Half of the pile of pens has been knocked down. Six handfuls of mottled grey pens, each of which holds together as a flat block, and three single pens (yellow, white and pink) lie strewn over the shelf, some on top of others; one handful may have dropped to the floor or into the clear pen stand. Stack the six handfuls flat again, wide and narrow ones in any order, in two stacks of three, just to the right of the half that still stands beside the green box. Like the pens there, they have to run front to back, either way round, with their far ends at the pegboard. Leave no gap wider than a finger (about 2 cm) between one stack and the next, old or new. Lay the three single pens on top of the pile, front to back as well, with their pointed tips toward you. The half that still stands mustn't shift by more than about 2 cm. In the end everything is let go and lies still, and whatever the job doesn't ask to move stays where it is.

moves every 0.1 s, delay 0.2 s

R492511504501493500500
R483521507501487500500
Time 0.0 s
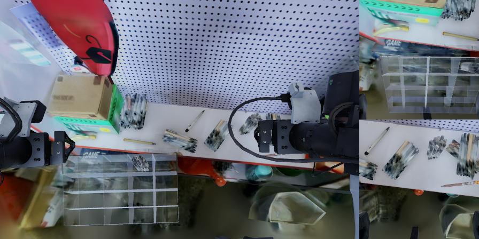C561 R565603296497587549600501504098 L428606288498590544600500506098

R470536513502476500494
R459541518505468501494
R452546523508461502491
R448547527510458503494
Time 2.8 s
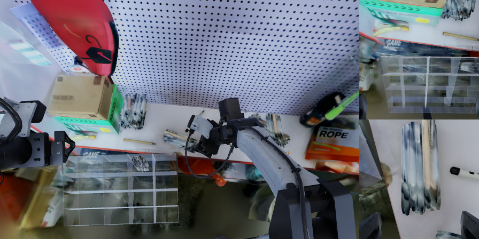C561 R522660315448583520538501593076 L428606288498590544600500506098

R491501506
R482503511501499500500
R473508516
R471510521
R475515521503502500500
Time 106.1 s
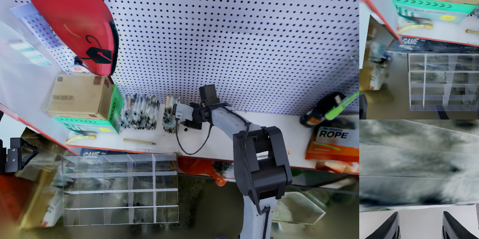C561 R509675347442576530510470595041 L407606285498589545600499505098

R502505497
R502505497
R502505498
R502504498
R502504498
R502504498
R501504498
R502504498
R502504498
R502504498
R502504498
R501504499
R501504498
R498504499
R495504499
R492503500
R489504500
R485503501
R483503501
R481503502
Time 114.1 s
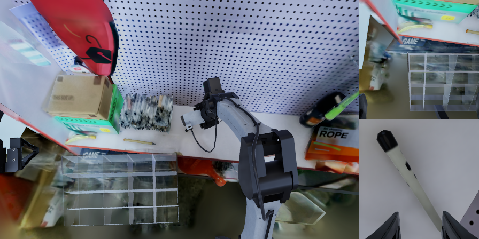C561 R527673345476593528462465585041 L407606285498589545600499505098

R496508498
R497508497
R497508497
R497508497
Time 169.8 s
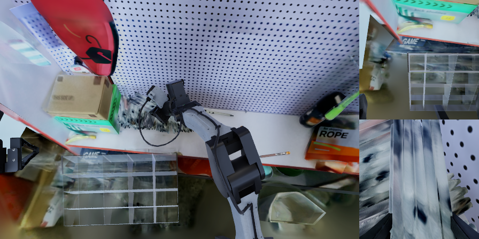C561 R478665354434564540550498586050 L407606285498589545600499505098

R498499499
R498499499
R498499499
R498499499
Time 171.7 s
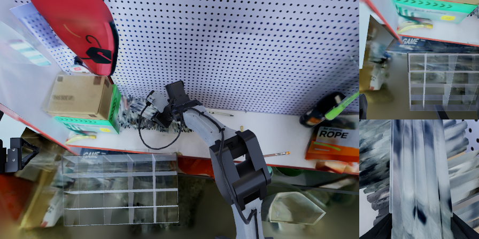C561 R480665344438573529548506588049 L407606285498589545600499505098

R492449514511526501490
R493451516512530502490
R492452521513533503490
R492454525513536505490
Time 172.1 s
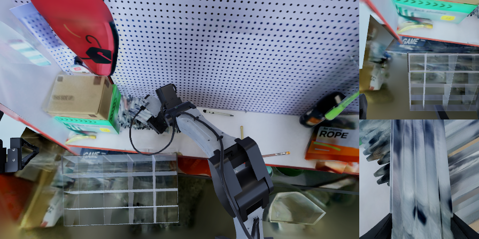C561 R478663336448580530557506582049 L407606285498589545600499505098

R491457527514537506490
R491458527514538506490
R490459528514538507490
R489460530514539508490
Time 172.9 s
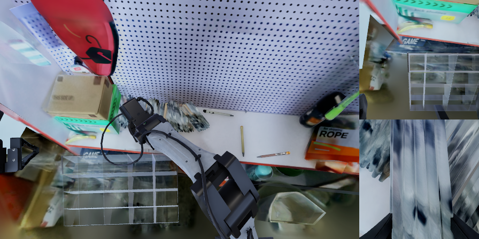C561 R470661330478584550589496545049 L407606285498589545600499505098

R488470534515531509490
R490471533515528509490
R493473533515525509490
R494474533515523510490
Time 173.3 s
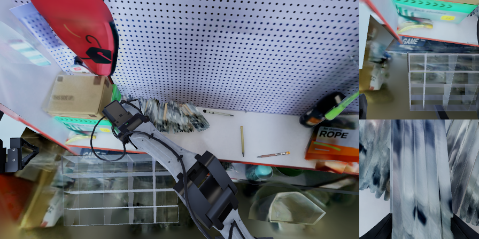C561 R466662332493584554597493524049 L407606285498589545600499505098

R494476532515520510490
R493477531515518509490
R493477531514516509490
R493477530514515509490
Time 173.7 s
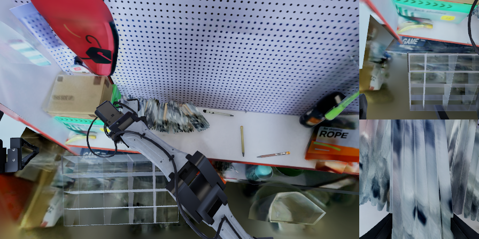C561 R465662333501583556599492511049 L407606285498589545600499505098

R495477529514513509490
R496477528514511509490
R496477527514510508490
R496476528514509509490
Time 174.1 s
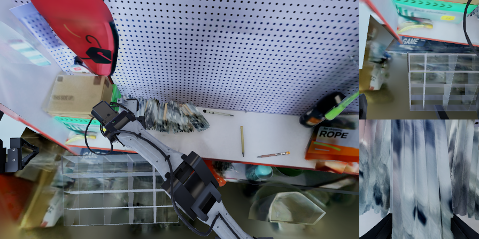C561 R464662334504583556600492505049 L407606285498589545600499505098

R496476528514509509490
R495477528514508509490
R494477527513507509490
R492478523512505508490
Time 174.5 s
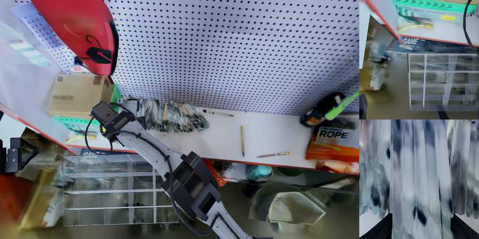C561 R464662334506582557600491502049 L407606285498589545600499505098

R493482519509504507490
R496488514506502505490
R498495508504501503490
R499500503
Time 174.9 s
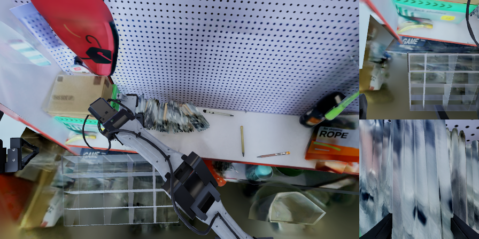C561 R463657338504577564600497497049 L407606285498589545600499505098

R498502500
R499503497
R500504496
R500504496
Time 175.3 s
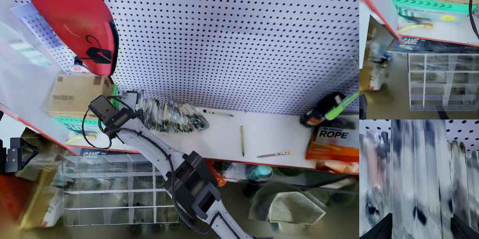C561 R462656341503574567600500496049 L407606285498589545600499505098

R500502497
hold
hold
hold
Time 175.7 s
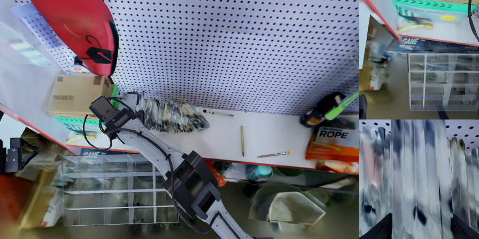C561 R462657340504575566600499496049 L407606285498589545600499505098

R502502501
R504506504499500500490
R504509505
R503511506
R502513506499499501490
R501515505
R499514503
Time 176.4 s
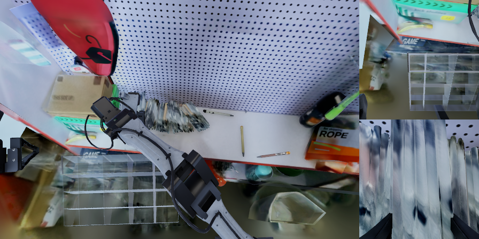C561 R463659341505575566600498495049 L407606285498589545600499505098

R498513503
R498511502
R498509502
R498508502
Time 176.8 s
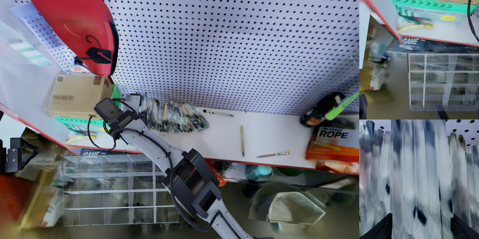C561 R464661342505575566600498495049 L407606285498589545600499505098

R499507501
R499508501
R499508501
R499507501
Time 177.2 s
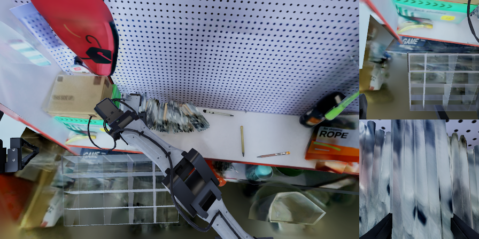C561 R464661342504575566600499495049 L407606285498589545600499505098

R500506501
R500504500
R500502500
R500502499
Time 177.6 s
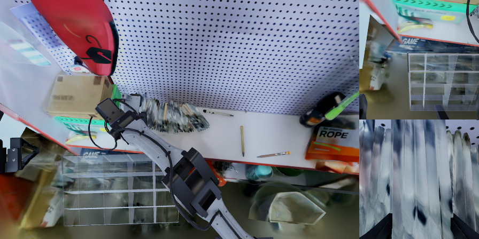C561 R464663342503576565600499496049 L407606285498589545600499505098

R500502499
R500502499
R500502499
R500502499
R500502499
hold
R500502499
hold
R500502499
R501503499
R500503499499500499514
R501503499499500500512
R500503499499500500510
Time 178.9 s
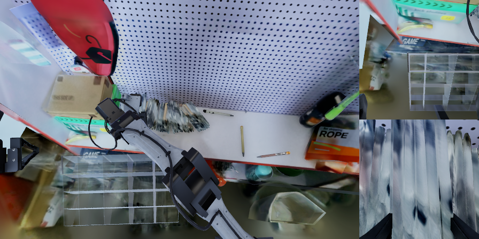C561 R464663342503576565600500496049 L407606285498589545600499505098

hold
hold
hold
hold
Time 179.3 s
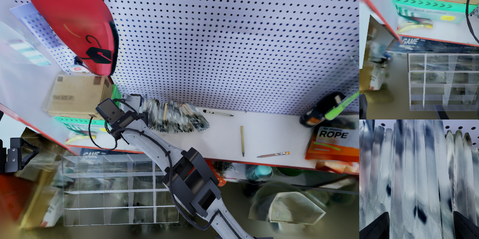C561 R464663343503575566600499496060 L407606285498589545600499505098

hold
R500497495
R500492492
R500485487
R501478483
R503470478
R503463474
R508461477502498500500
R511458484505497502500
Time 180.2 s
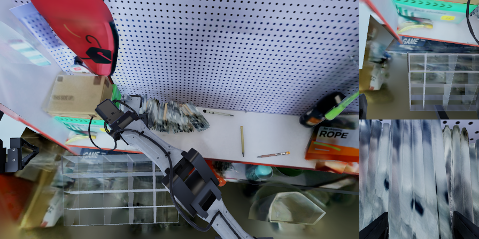C561 R464663340504577564600498496060 L407606285498589545600499505098

R517457492508496504500
R518455499511495506500
R520456503513493508500
R523456508514492508500
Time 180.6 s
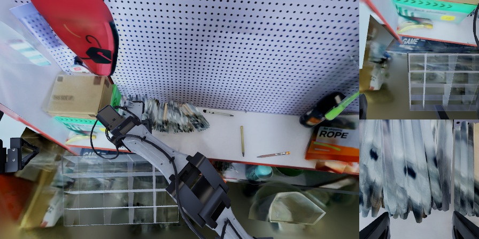C561 R469662332506579561600493500060 L407606285498589545600499505098

R525458512515492509500
R523459515516491509500
R523463515516490510500
R524466515516489509500
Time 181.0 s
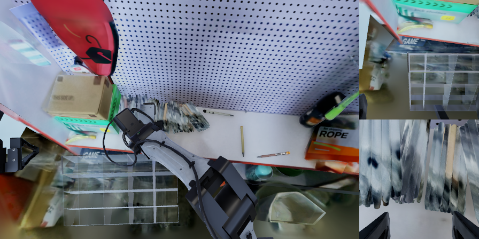C561 R480660330501577564600494506060 L407606285498589545600499505098

R525468516517489509500
R525468518518489510500
R522467518518489510500
R520466518518489510500
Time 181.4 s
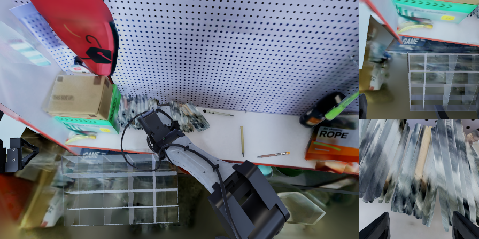C561 R493662331494574567599497513060 L407606285498589545600499505098

R513464517517490509500
R508463515516491508500
R499462513515493507500
R495463510513495506500
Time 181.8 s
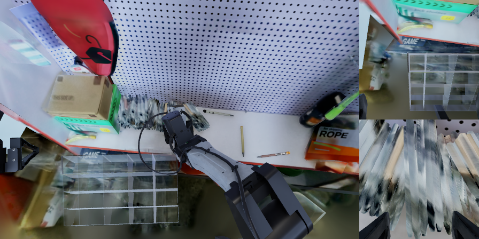C561 R503664333486570570598500520060 L407606285498589545600499505098

R493464509512496505500
R494465508511498505500
R496466507510499505500
R497467507509499504500
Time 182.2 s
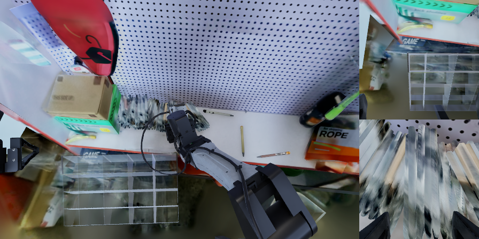C561 R503663335481567572597501525060 L407606285498589545600499505098

R498471506508499504500
R499480505506500503500
R500493503
hold
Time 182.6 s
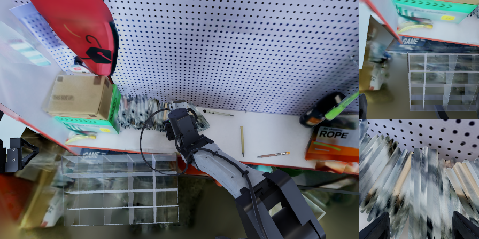C561 R502655336478561576597503526060 L407606285498589545600499505098

R501504499
R501505499
R501504499
R501504499
R501504499
R501504499
R501504499
R501503500
R501503500
R501502500
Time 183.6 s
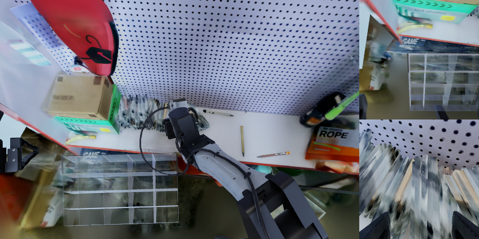C561 R502654337477559577596504526060 L407606285498589545600499505098

R498502501498495498500
R494502502497490497500
R489502503496482495500
R483499505496476495500
R477496506497469494500
R474497504496464493500
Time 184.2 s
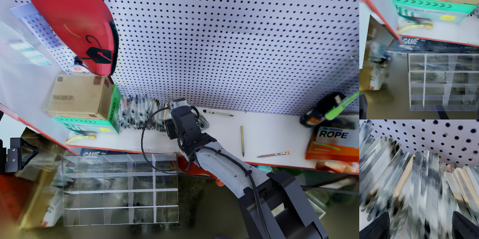C561 R502655337473562574594501533060 L407606285498589545600499505098

R472499502496460491493
R471501500496458490493
R471502497496456489493
R472503495496456489500
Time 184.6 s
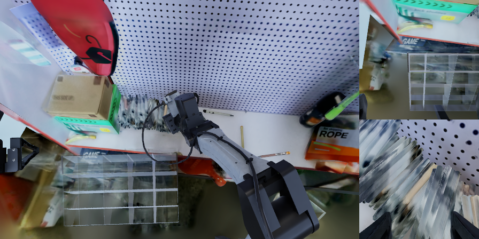C561 R497654341458567562581496559055 L407606285498589545600499505098

R473507494497457490500
R475512492497460490500
R478519490497465492500
R479522490496469493500
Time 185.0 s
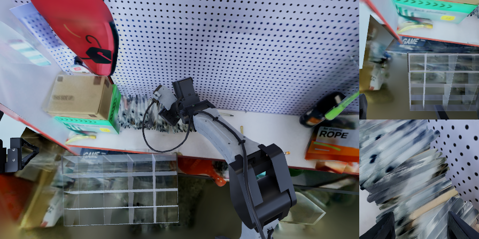C561 R489653345446572543552489585051 L407606285498589545600499505098

R481522491496473494495
R480520493497475495495
R481516492498479497500
R481513491497483498500
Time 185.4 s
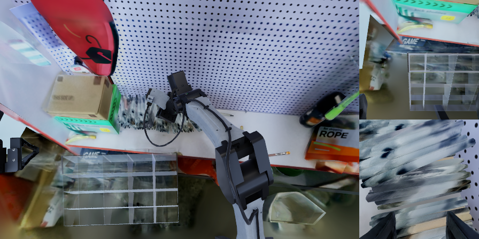C561 R484659347443578528527486595047 L407606285498589545600499505098

R479508490497487500500
R476504490497491501500
R476502490497493502500
R477501490497495502500
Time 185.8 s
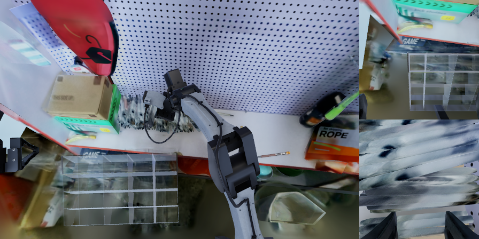C561 R481663348444580522515484598046 L407606285498589545600499505098

R478501492496496502500
R480502493496496502500
R480502494496497501500
R481503492496498501500
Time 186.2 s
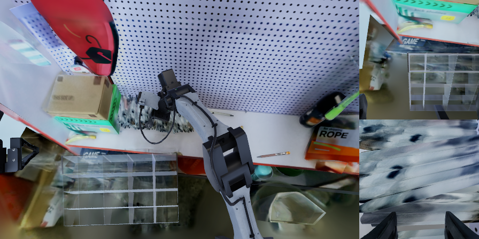C561 R477663348443579520512483598046 L407606285498589545600499505098

R482503492495498501500
R482504492496498501500
R485503493496499501500
R489504492496499501500
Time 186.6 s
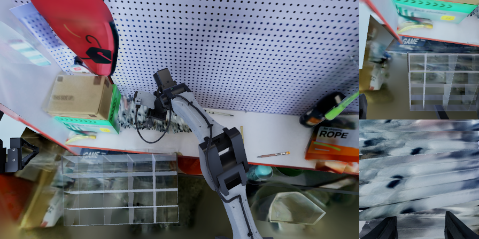C561 R473663348442579519510483598046 L407606285498589545600499505098

R491503493496499501500
R492503493496499501500
R492503493496499501500
R492503494496499501500
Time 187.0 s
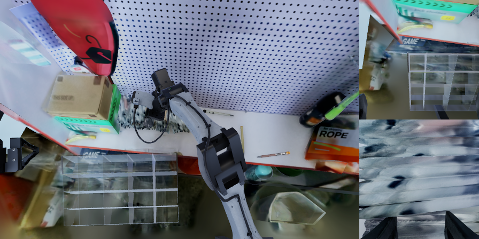C561 R472663348442579519510484598046 L407606285498589545600499505098

R493503494497499501500
R495502494497499501500
R497501495
R498500497
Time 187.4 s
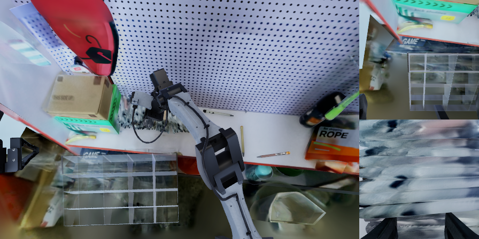C561 R470664347442580518510485598046 L407606285498589545600499505098

hold
hold
hold
hold
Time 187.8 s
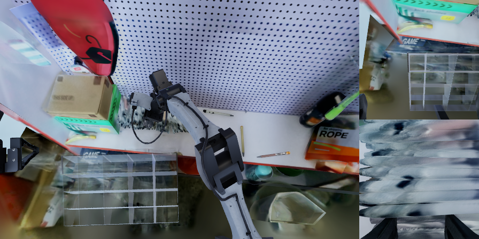C561 R470664346441580516510487599046 L407606285498589545600499505098

hold
R497499501
R495499502
R495499501
R497500500
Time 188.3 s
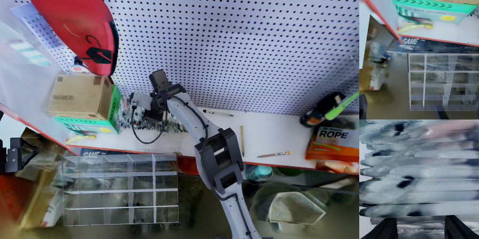C561 R469664346441579516510488599046 L407606285498589545600499505098

R504498498
R511495498
R519491497
R526486496500502499500
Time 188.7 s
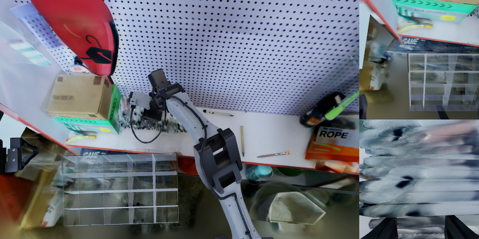C561 R469664347441579516510488599046 L407606285498589545600499505098

R528480494501506500500
R528477494501511501500
R528472494502518503500
R526468497503523504500
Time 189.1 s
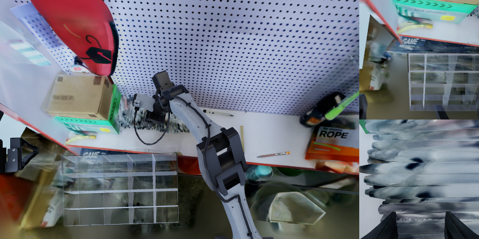C561 R473665343441580513512492599046 L407606285498589545600499505098

R529464499504530506500
R531462502505534507500
R533466502505539507500
R533471504506541507500
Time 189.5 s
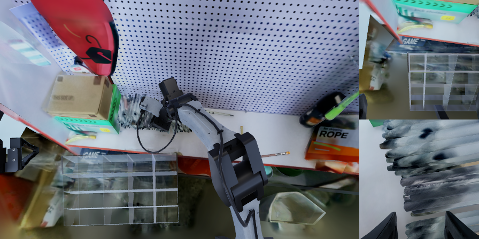C561 R480662336443580520530498595046 L407606285498589545600499505098

R532478503506543507500
R532482502506543508500
R531483500507544508500
R529482499509544508500
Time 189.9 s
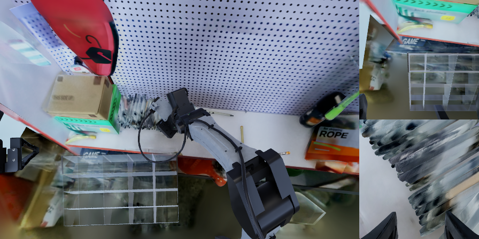C561 R490660332451579537562502578046 L407606285498589545600499505098

R528480500510542508504
R529480501511541507500
R529488504511536506500
R530497504511531505500
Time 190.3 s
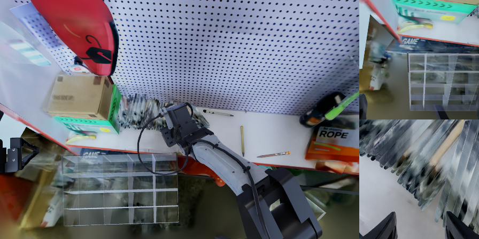C561 R496661327464577553586506550048 L407606285498589545600499505098

R526503506510522504500
R521503507509515503500
R513493510510510502500
R510489511510507501500
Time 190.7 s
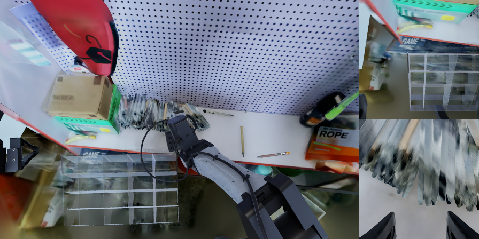C561 R502665325476576561595507530049 L407606285498589545600499505098

R510489509508506500500
R511492507506506499500
R511493505506505499500
R511493505506505499500
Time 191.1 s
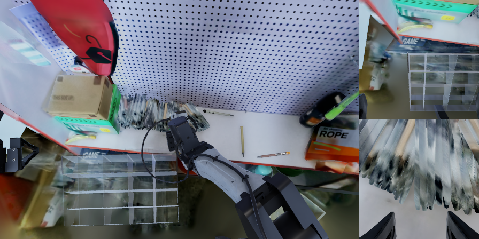C561 R502665326476573565596509526049 L407606285498589545600499505098

R509494504505504499500
R506491504504503500500
R502490504503502501500
R501492502
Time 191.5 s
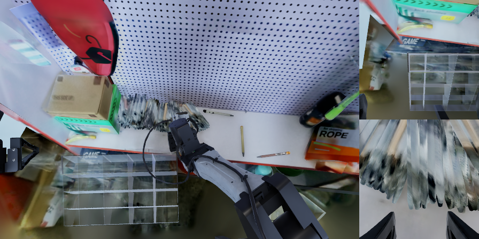C561 R504666326479571567597506523049 L407606285498589545600499505098

R500495501
hold
hold
hold
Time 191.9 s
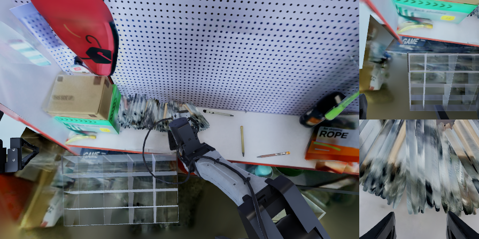C561 R504663327480569569597507522049 L407606285498589545600499505098

R500508499496499499500
R499516499493498499500
R498523499490498499500
R497530500488497499500
R496532500489497499500
R497531498490498499500
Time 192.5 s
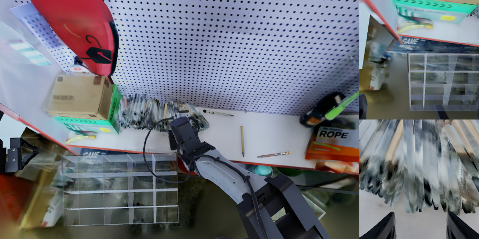C561 R505665327480571567597507522049 L407606285498589545600499505098

R496525497493498499500
R496521499495498500500
R496516500497498500500
R496513501497498500500
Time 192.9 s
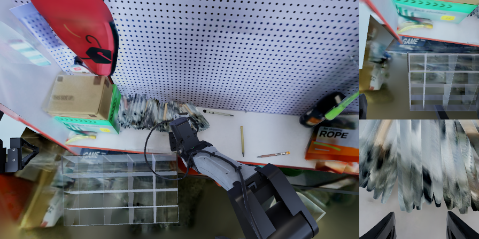C561 R505672327480576562597507522049 L407606285498589545600499505098

R496511501
R496510500
R497510500
R497510500
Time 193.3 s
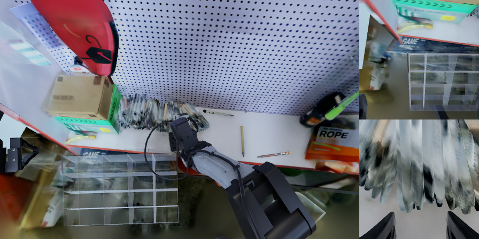C561 R505673327480576561597507522049 L407606285498589545600499505098

R497508501
R497504501
R498500502
hold
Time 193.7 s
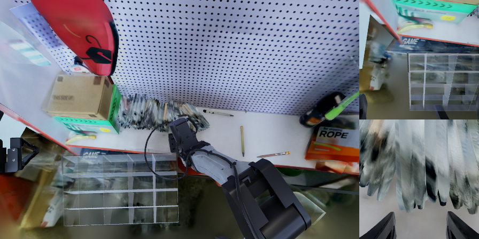C561 R504676326480578559597508523049 L407606285498589545600499505098

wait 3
R502501501
R503502503
R502502506
R499501508
